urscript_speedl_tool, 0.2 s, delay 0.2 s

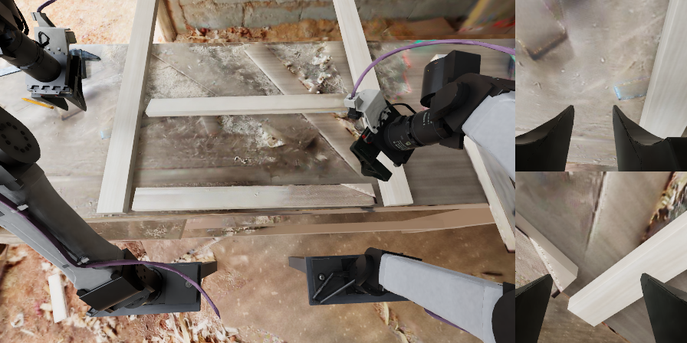R 276 479 204, -23 95 22, 61 -4 79, 86. L -439 484 340, -10 97 20, 99 9 4, 38. Camera 566, 2 94 33, 100 -2 0

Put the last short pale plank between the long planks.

speedl(in_tool([-0.058, 0.090, -0.019, -0.07, -0.02, 0.26]), a=5) # right
rq_move(1) # right
speedl(in_tool([0.000, 0.000, 0.000, 0.00, 0.00, 0.00]), a=5) # left
rq_move(142) # left
